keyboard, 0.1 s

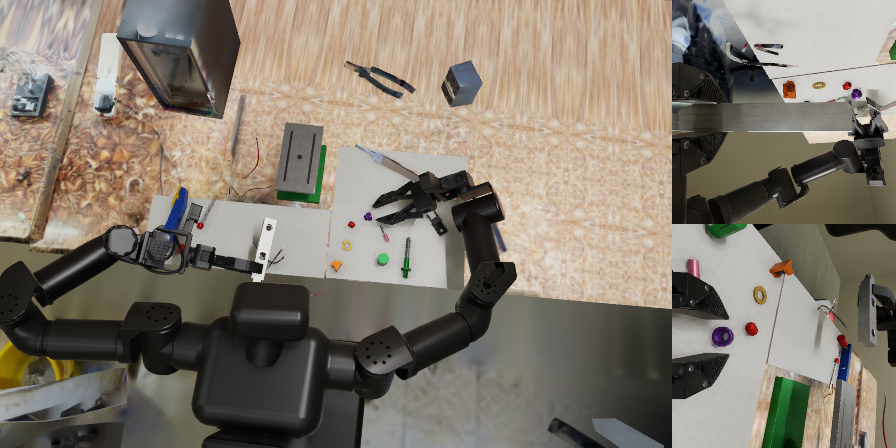R 125 1410 441, -86 47 -19, -21 0 98, 35. L -199 1314 260, 94 29 -15, 28 -95 -11, 26. Camera 1445, 0 96 28, 100 0 0

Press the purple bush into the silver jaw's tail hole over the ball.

R> a1 s1 x1 L> x26
